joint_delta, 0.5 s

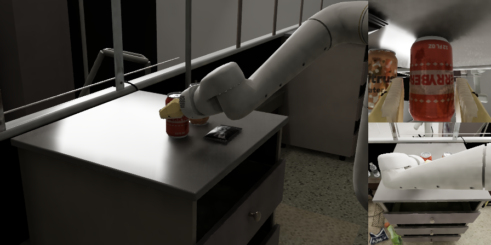R joints 52 -2 12 113 -67 83 -69, 646 1 66, 77 -43 -47, 49 87 0, 77. Camera 48 979 448, 48 -81 -34, -86 -51 0

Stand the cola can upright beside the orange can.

R521443552473536589456529
